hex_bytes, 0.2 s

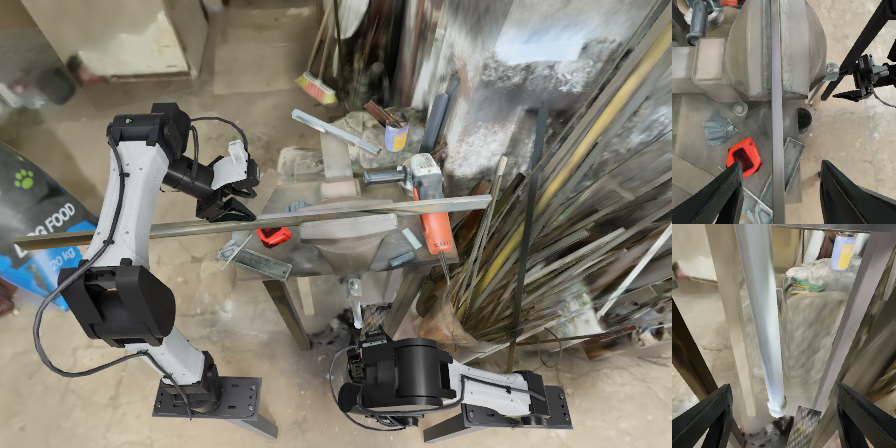R 66 972 281, -15 24 96, 98 -6 17, 65. L -168 633 425, 66 75 5, 9 -1 -100, 50. Camera 892, -1 86 52, 100 1 0

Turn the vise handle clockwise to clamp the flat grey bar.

done
